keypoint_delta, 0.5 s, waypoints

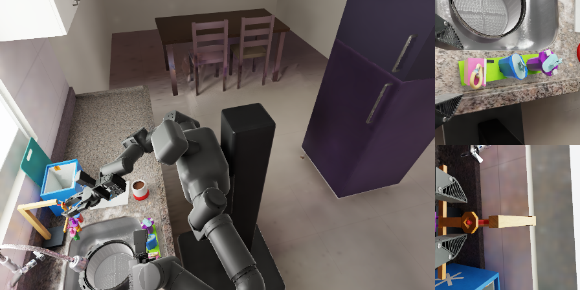R -639 951 617, -88 42 -22, -23 4 97, 46. L -262 1037 427, -9 87 49, 98 0 18, 63. Camera 1164, 0 69 73, 100 0 0

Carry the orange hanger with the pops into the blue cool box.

R496503500490502544511498455 L500500500496500499504500501
